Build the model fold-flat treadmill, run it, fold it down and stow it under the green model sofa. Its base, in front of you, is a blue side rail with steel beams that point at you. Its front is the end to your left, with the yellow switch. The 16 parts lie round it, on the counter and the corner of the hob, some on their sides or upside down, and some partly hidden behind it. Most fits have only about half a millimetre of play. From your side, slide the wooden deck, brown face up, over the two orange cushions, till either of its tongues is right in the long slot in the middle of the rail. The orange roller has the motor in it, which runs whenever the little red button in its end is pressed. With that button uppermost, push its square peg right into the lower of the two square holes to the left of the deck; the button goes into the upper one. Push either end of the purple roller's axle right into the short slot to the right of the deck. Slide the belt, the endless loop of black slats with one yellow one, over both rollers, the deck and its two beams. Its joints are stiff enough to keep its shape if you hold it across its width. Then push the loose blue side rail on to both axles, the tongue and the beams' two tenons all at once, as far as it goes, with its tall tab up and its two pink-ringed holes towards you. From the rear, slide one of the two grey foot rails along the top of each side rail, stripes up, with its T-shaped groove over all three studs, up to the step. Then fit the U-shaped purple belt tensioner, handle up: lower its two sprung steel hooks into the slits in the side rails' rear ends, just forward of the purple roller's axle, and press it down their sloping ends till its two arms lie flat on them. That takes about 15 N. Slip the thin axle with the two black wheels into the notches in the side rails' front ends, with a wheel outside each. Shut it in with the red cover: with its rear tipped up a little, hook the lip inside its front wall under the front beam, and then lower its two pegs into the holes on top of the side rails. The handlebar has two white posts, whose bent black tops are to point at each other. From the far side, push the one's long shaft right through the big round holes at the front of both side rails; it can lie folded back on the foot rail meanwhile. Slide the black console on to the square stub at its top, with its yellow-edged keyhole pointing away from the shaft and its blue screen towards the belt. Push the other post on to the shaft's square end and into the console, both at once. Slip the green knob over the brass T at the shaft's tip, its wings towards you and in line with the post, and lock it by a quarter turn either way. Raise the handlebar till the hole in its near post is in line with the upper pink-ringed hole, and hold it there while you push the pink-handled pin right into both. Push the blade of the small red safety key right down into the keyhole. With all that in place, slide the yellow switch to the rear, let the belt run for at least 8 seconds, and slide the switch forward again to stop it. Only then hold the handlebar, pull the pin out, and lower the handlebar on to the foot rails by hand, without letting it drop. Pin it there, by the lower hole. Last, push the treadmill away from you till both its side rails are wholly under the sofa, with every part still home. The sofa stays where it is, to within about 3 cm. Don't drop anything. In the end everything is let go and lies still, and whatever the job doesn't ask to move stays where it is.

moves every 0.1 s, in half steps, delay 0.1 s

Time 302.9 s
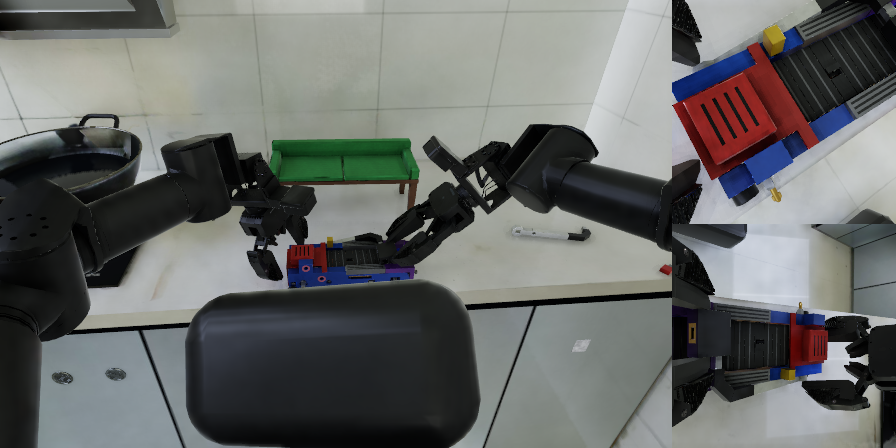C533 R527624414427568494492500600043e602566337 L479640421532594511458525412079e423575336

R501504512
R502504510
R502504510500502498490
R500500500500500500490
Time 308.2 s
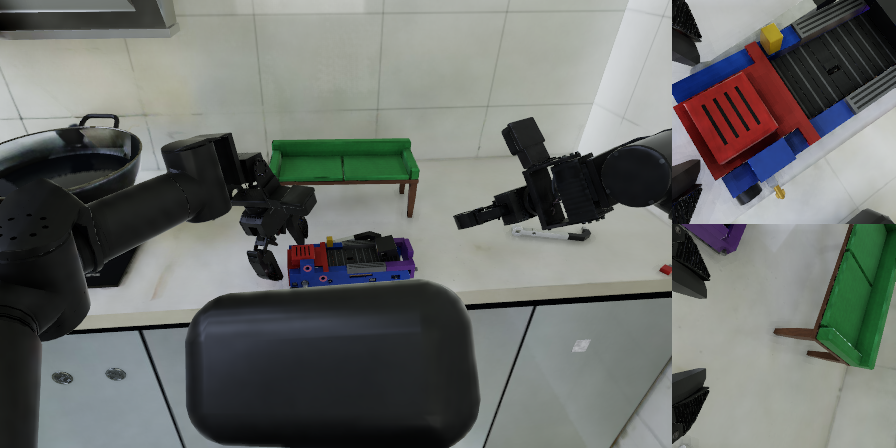C533 R571613430474563574592493538066e626567312 L479640421532594511458524412079e423575336

R541502514504536502500
R541504514504538502500
R541508514504538500500
R541510514504536500500
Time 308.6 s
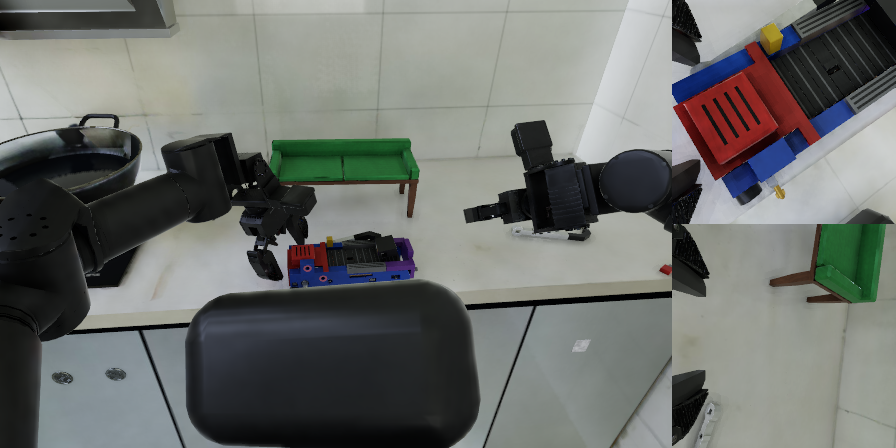C533 R580613433496560580599493511067e626568313 L479640421532594511458524412079e423575336

R541512512504536502500
R541512512504536502500
R539514512502536500500
R537514514502536500500
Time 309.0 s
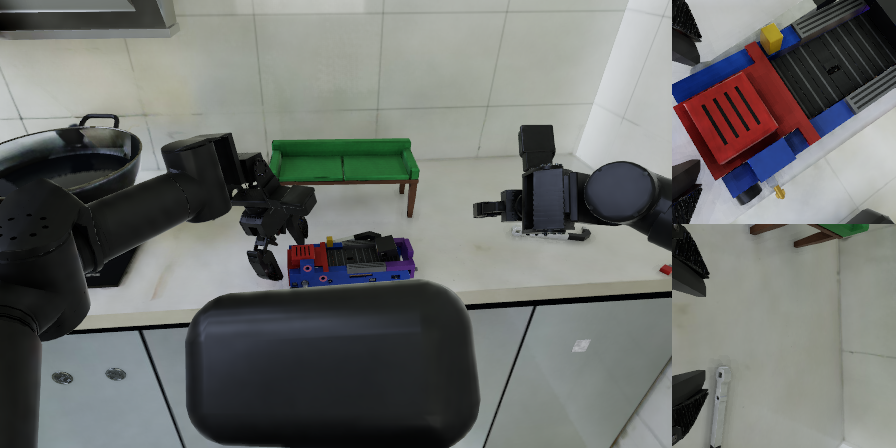C533 R589615436517558580598494484067e624570316 L479640421532594511458524412079e423575336

R541514514502538502500e483520527
R543514514502538502500e481524529
R539512514504538502500
R537512514504538502500
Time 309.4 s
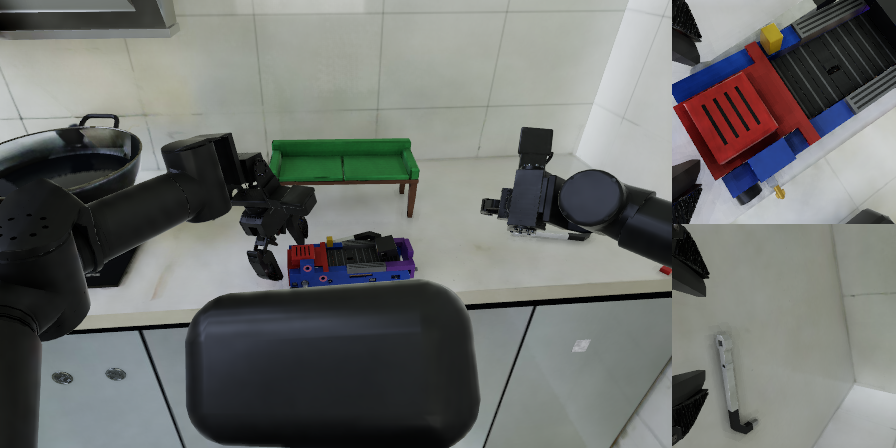C533 R598617439538556573590495457067e620573322 L479640421532594511458524412079e423575336

R537514514504538502500
R539514514504540500500
R537516512504540500500
R535518512504538502500
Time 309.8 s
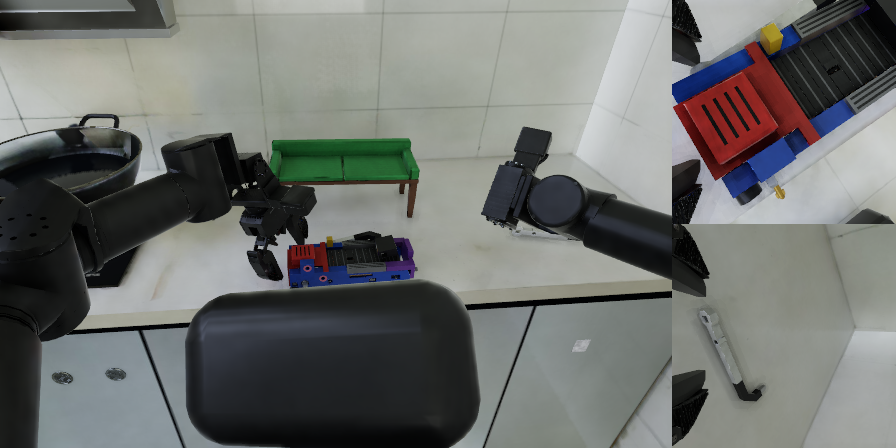C533 R605619442555554563577497436067e614575328 L479640421532594511458524412079e423575336

R536518510502538502500
R536518510502540500500
R534518510504538500500
R532518508504534502500
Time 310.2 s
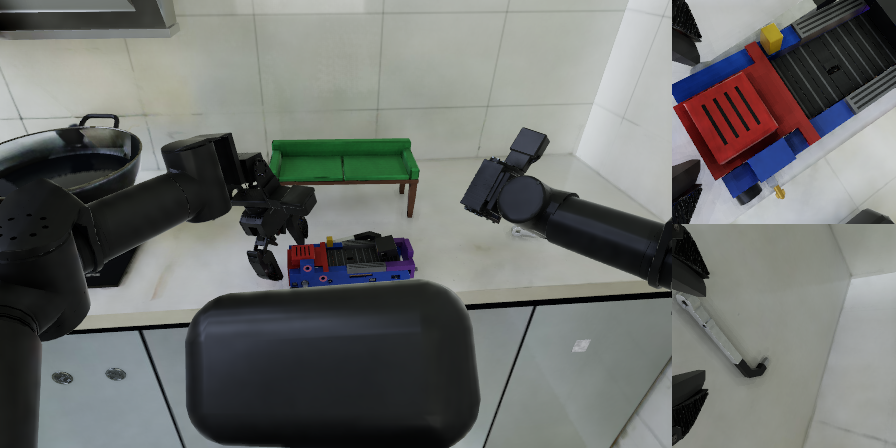C533 R611623444571554546555500416067e604578337 L479640421532594511458524412079e423575336

R526514503502526500500
R520510503500514500500
R516510503e488490507
R516510503e492488504
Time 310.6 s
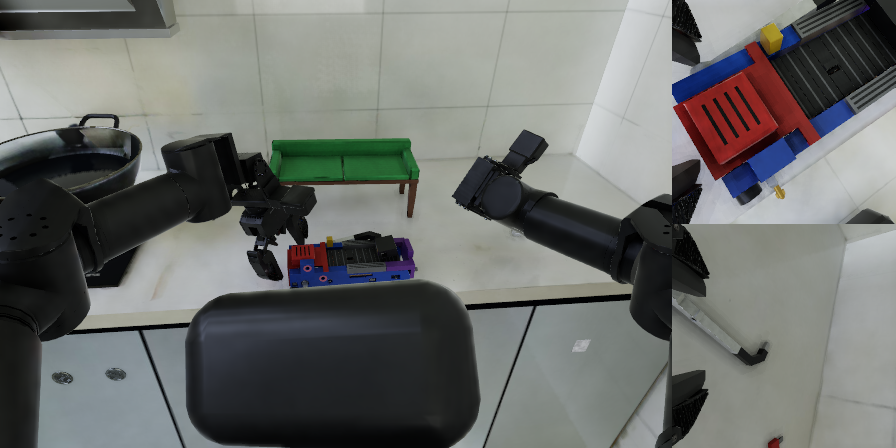C533 R615626445575555537544500410067e597580341 L479640421532594511458524412079e423575336

R512502507
R510504504502504500500
R510506502
R510508502
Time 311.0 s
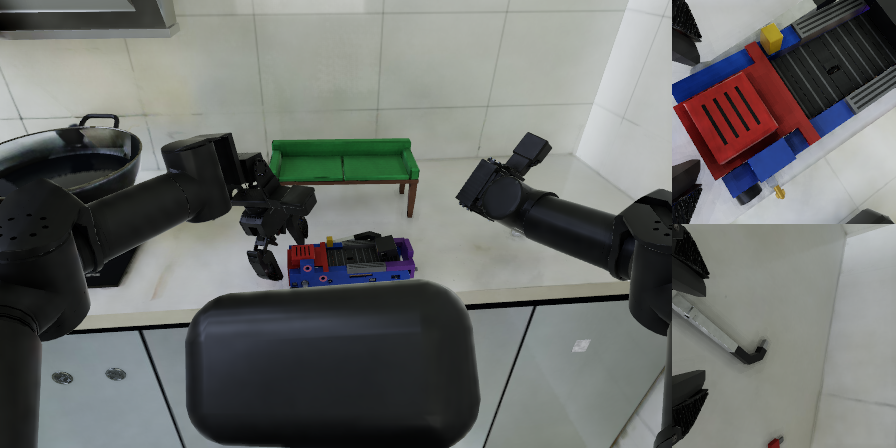C533 R617627446576554537543501410067e596579342 L479640421532594511458524412079e423575336

R508504502
Re494490504
Re496490502
R500494500
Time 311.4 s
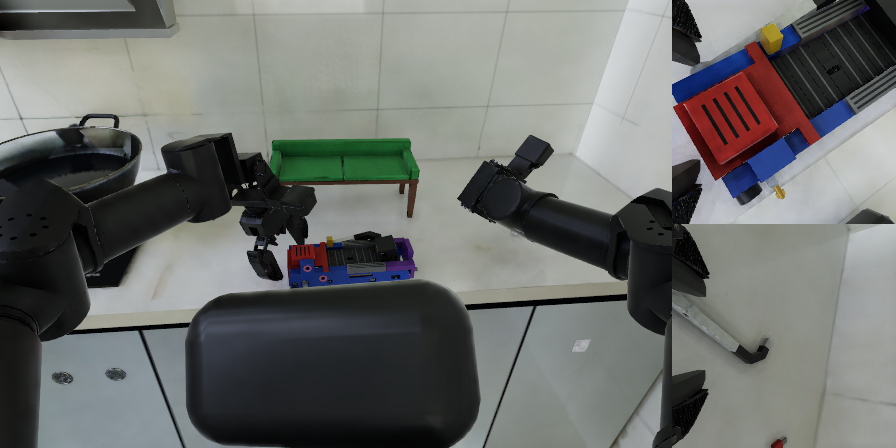C533 R619628446576554536543501410067e596579342 L479640421532594511458524412079e423575336

hold
hold
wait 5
R518516507
R529530511
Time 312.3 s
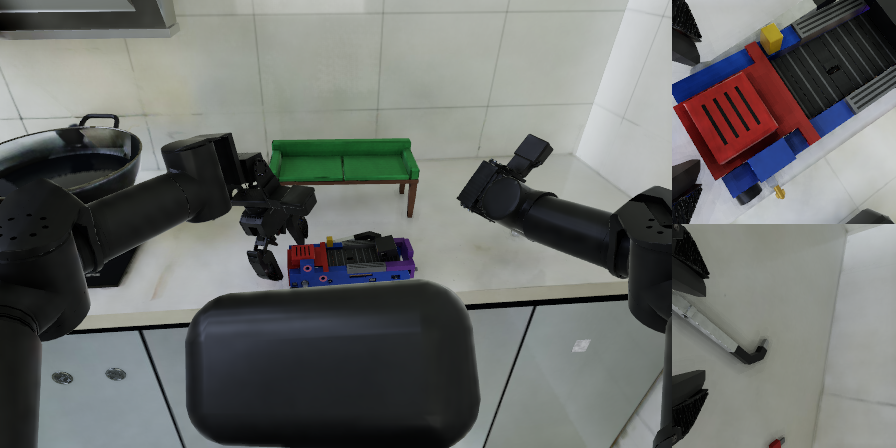C533 R619628447576554537543502410067e595579342 L479640421532594511458524412079e423575336

R528532507
R520526507
R516522509
R518522505
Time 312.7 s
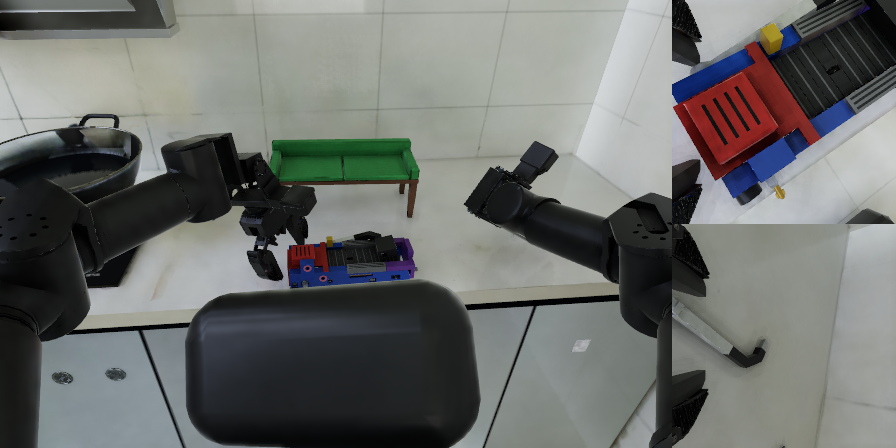C533 R624633449576554537543502410067e594581343 L479640421532594511458524412079e423575336

R514518503
R510514502
R508512504
R508514502
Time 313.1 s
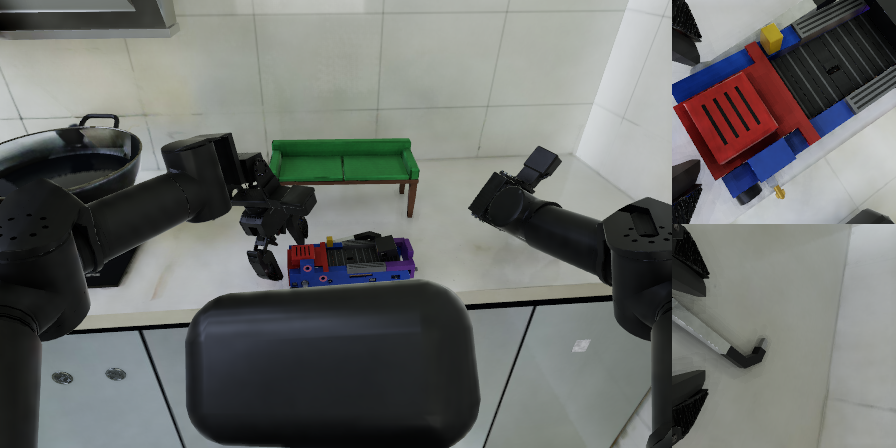C533 R626635450576554537543501410067e592583344 L479640421532594511458524412079e423575336

R508514502
R508514502e486500505
R506510502e488496505
R506500502500500496460
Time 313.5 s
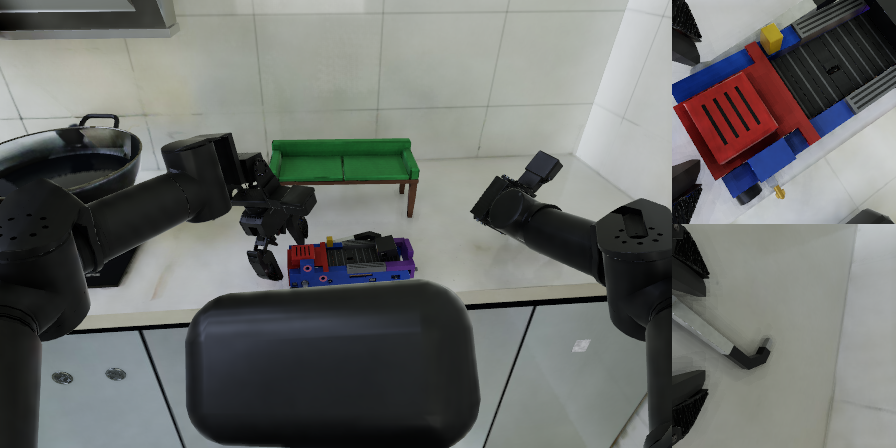C533 R627638450576554536543501410067e591583344 L479640421532594511458524412079e423575336

R502498502500500498460
R498500502500500500460
R500500500500500500460
R500502500498500500470
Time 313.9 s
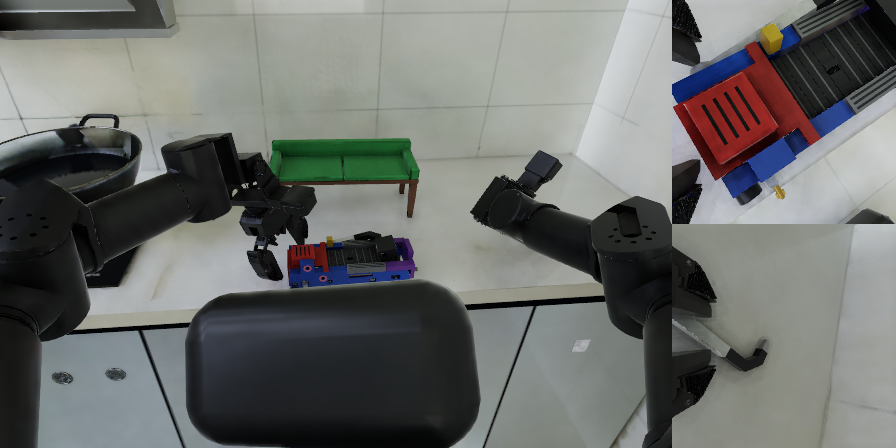C533 R628637451577553537543501410021e591583344 L479640421532594511458524412079e423575336

R498506498498500502481
R498506498498500500489
R498506498500500500489
R498506498500500502489
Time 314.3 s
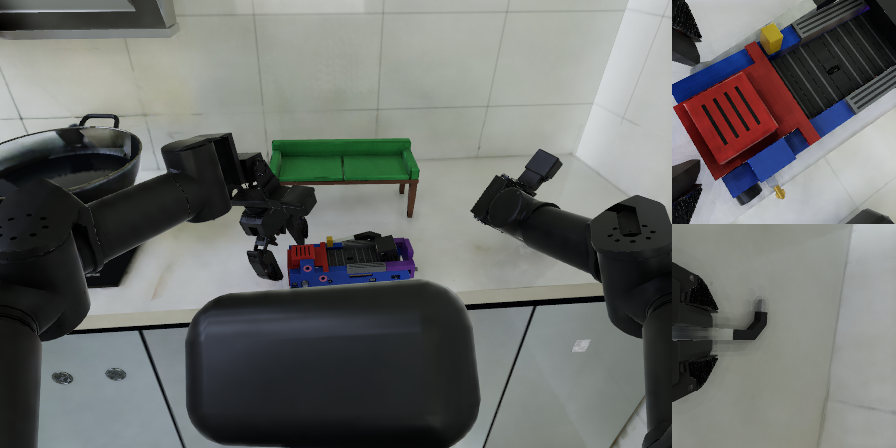C533 R628637451577553536543501410012e590583344 L479640421532594511458524412079e423575336

R498506500
R498506500
R498506498
R498506498
R498506500
R498506500
R498506498
R498506498
R498506498
R496478498 L500498510
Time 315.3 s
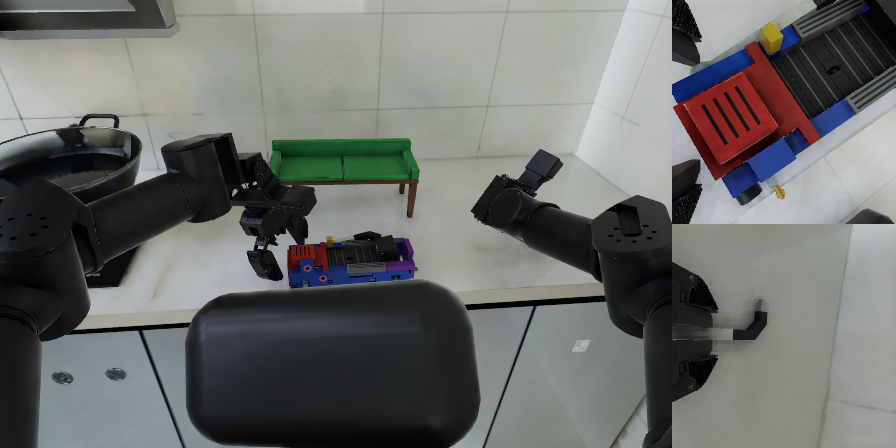C533 R628637451576553537543501410012e592581344 L479640421532594511458524412079e424575336

R494450498 L497496518
R482442495508484496490 L491482514
R471454489514470493490 L486466503
R453474472514466495490 L484452499
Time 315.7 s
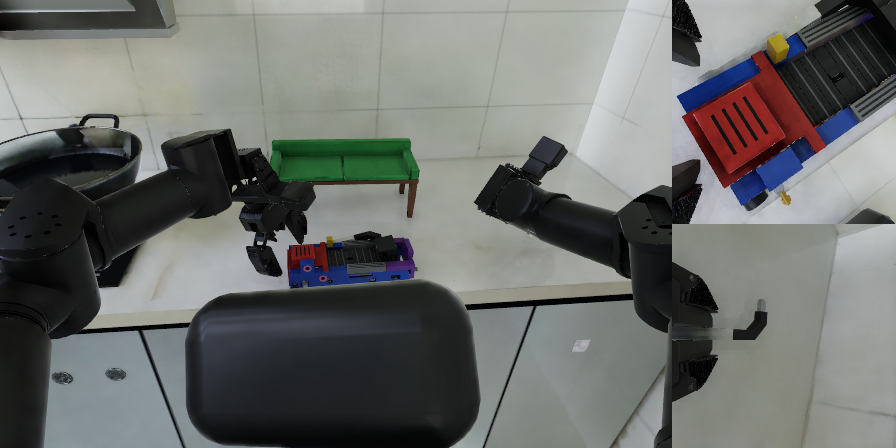C533 R627627449575549546550504414012e600577339 L478637423532594510458524412079e425574337

R437476471514464495490 L482448499
R431478469514466495490 L484448493494492494460
R434482463514468497490 L488446489488486489460
R447488473508478498490 L492460494490488492460
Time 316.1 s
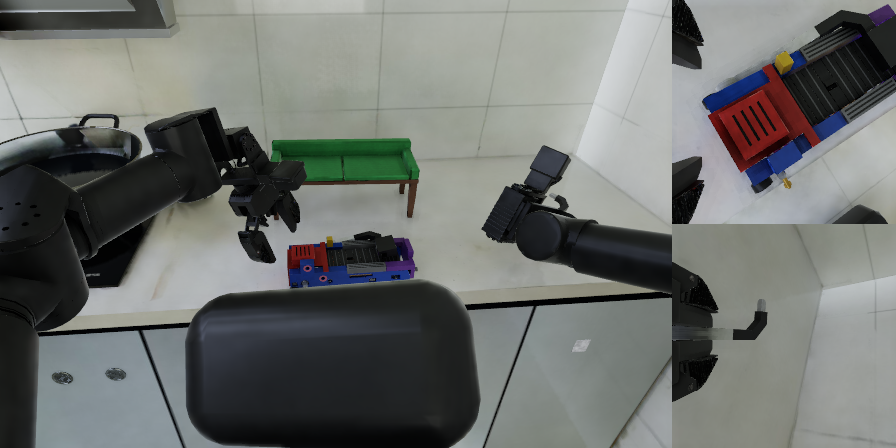C533 R615622442563539567569510429012e614575328 L475627421535593508463521410059e424570336

R449488472508480496490 L490464494488486491466
R441482469510476494490 L489462487485482489481
R444490463508478496490 L490460490487482489490
R442488465510478496490 L489460485487484489500
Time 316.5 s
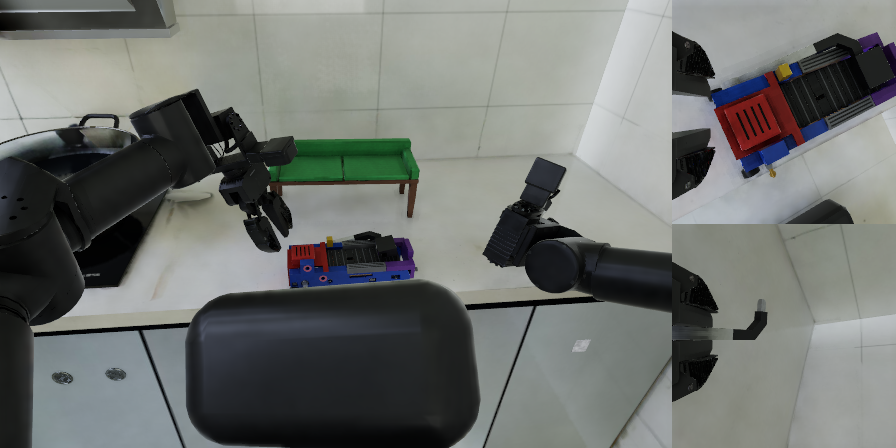C533 R605618436554532578579512440012e621575322 L474620419540592503474514405027e423568335

R438486463510478496490 L487460481485484489500
R436488461508478496490 L487458481485482489500
R459492476504488498490 L492472490492490494500
R461492476506488500490e511514485 L493472488492490494500
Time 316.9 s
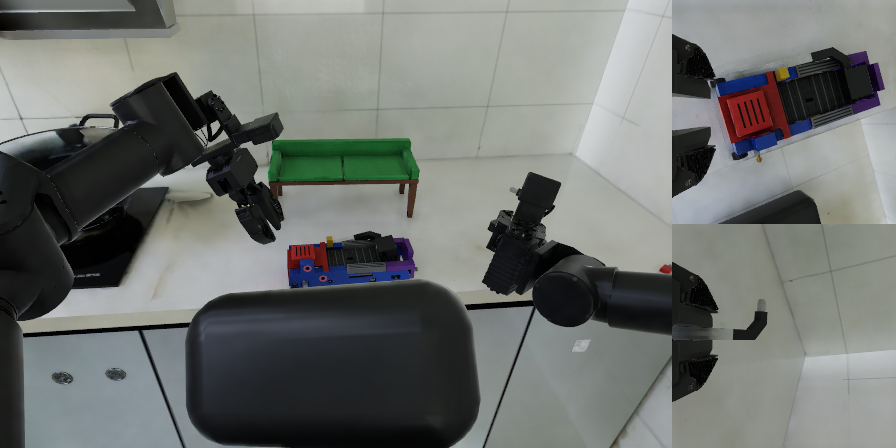C533 R594616430544526586587513452012e624577317 L472613416546589499485507401026e421565334

R449486470508482498490e513518481 L491466478486486491500
R436490461508480496490 L487456475485484489500
R457494476504488498490 L493470486490490494500
R459498476504488498490 L493472486490490494500
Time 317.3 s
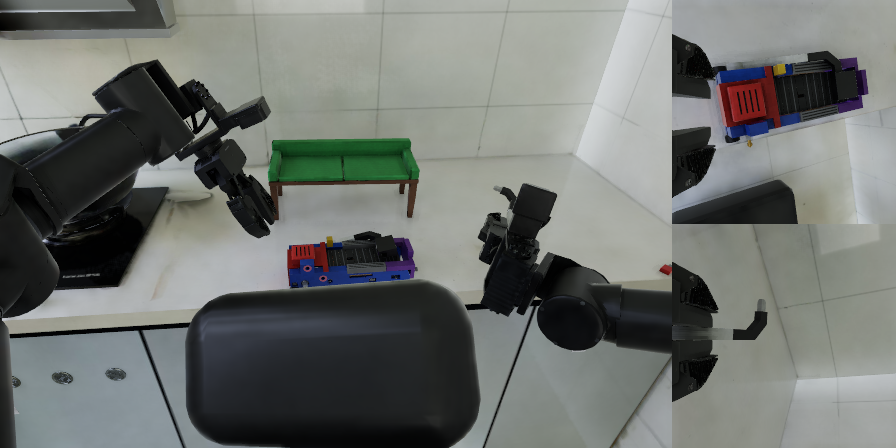C533 R584613424534520592592514463012e626579314 L470607412551586495494498400026e418563332

R450492468508484496490 L491466478486486491500
R436492461508480496490 L487456473487484489500
R461498474504488498490 L493470484492490494500
R461498476504488498490 L493472482490490494500
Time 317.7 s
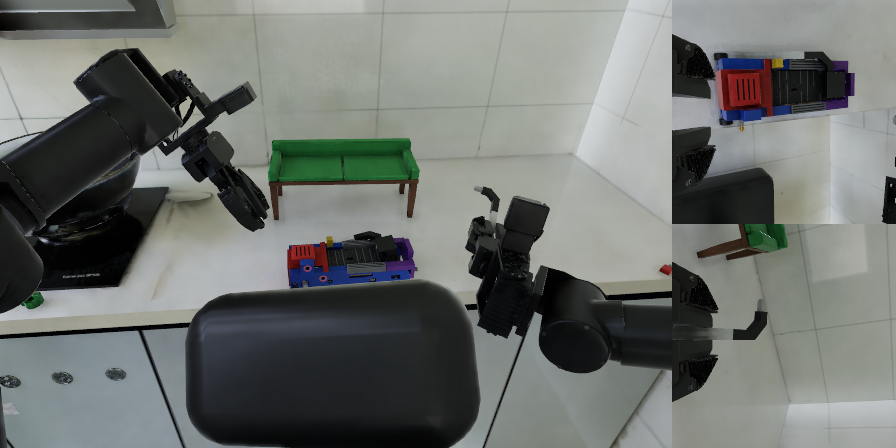C533 R575611419526514596595513473012e627579313 L468602408555583493502490401026e416561331

R450492468506484496490 L493466474486486491500
R436492461506482496490 L489458471485482489500
R461498476504490498490e502516496 L493472482492490494500e489476485
R459498476504488498490e502518496 L493474482492492494500e489476485
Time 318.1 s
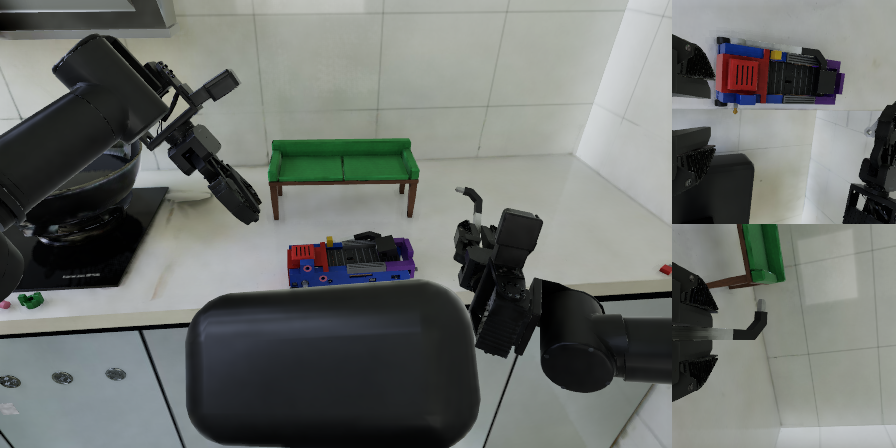C533 R565609412515509598598512484012e627581312 L467595403562578491511480403026e413558328

R449492470506484496490 L489470475486486493500
R434488463508480496490 L487464471484482491500
R459496476504488498490 L495476482490490494500
R459500476504488498490 L497476482490490494500
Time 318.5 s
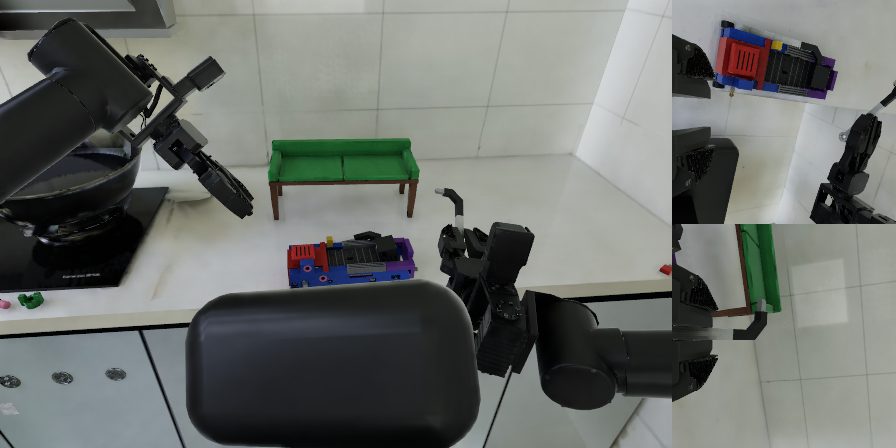C533 R555606406505503600599511494012e627583312 L466590398566574490519471406026e410554325

R445494469508484496490 L497472476486486491500
R434494463506482496490 L493466472487484489500
R461498476502490496490e498516502 L495478484492490494500
R459496476504488496490e498518500 L497480484490490494500
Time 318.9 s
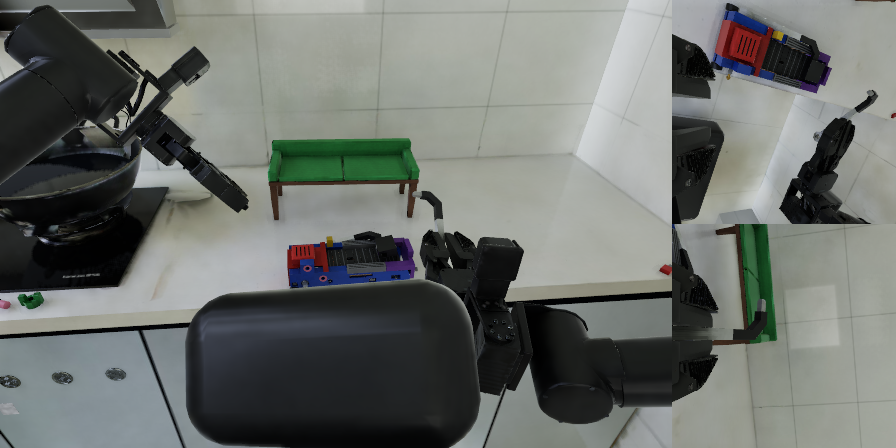C533 R545605401496499600600508504012e626584314 L465585394571570490525462411026e407553323

R445490471508484496490 L499476478486486491500
R432488465510480496490 L497472476487484489500e485484481
R459494478504486498490 L499482484492490494500e491484486
R459500478504486496490 L499486486490490496500
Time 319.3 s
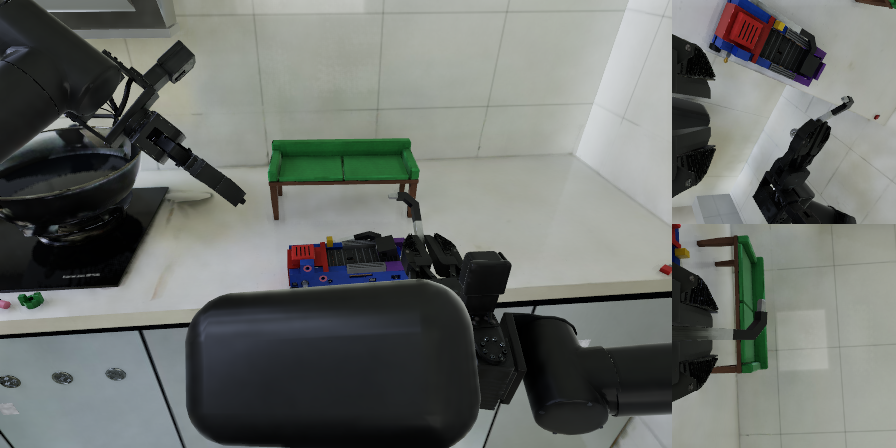C533 R535602395485493599599506516012e625587315 L465581390576565491530453417026e405551320

R447492469508484496490 L501486482486486493500
R432492463508480496490e490522510 L501482478485482489500
R459498478504488496490e496520502 L501486486490490494500
R461494480506486496490 L505490488490492494500
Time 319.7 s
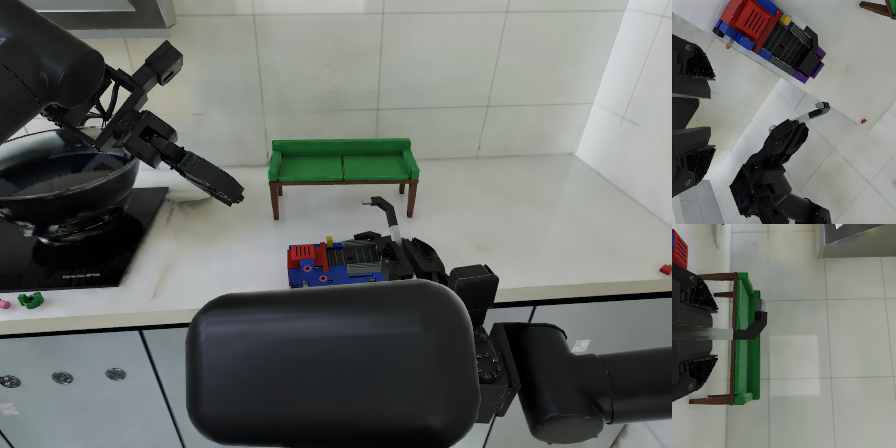C533 R525601389474489596597502526012e623589317 L465578386580560492535444425026e403551319

R443488473510480496490 L509492486486486491500
R434488467510478496490 L509488484485482487500
R434492467510478494490 L515496485487486489500
R433490469510476492490 L525502485490490492500e492496492
